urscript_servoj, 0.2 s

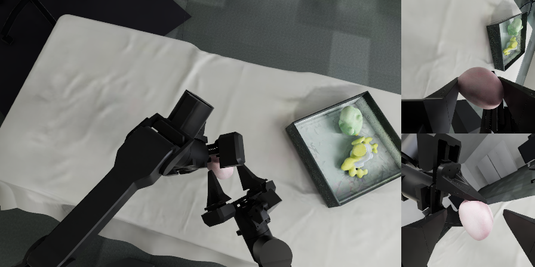R joints 23 109 35 80 -16 37, 410 -24 226, 77 63 11, 56 -60 -57, 86. L joints -23 118 110 -57 21 -45, 427 2 221, 22 -49 -84, 23 -82 53, 52. Camera 269 -3 844, 32 8 -94, 25 -97 0
servoj([0.4013, 1.9059, 0.6177, 1.3993, -0.2767, 0.6481]) # right
rq_move(0) # right
servoj([-0.3954, 2.0513, 1.9145, -0.9951, 0.3671, -0.7798]) # left
rq_move(99) # left

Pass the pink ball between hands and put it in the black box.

servoj([0.4123, 1.9186, 0.6479, 1.3814, -0.2584, 0.6467]) # right
rq_move(118) # right
rq_move(220) # left
